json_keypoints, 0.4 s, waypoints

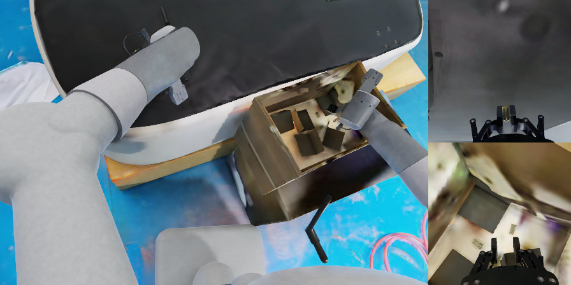R 516 -402 748, 37 -43 -82, -62 -78 12, 23. L 663 258 837, 55 34 -76, -63 77 -12, 10. Camera 154 193 1486, 33 -19 -92, -8 -98 17
{"right": {"points": [470.7, -351.2, 846.6, 528.9, -385.4, 745.0, 502.2, -419.1, 750.3]}, "left": {"points": [596.1, 217.3, 927.7, 653.3, 269.4, 834.8, 672.2, 246.3, 838.2]}}

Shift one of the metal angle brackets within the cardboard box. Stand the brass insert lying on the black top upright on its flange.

{"right": {"points": [481.2, -353.5, 836.1, 533.9, -402.1, 737.3, 500.2, -430.1, 743.0]}, "left": {"points": [602.0, 218.8, 901.5, 662.2, 267.7, 809.4, 674.5, 252.1, 811.4]}}
